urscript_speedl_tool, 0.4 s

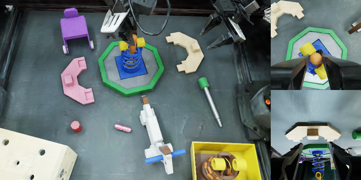R 278 635 508, -63 76 -18, 26 -2 -97, 54. L 19 532 423, 46 88 -16, -37 2 -93, 19. Camera 699, 4 90 44, 100 -5 0

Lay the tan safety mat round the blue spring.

speedl(in_tool([0.000, -0.005, 0.038, -0.02, 0.02, -0.01]), a=5) # right
rq_move(20) # right
speedl(in_tool([0.019, -0.003, -0.029, 0.10, 0.02, -0.17]), a=5) # left
rq_move(255) # left
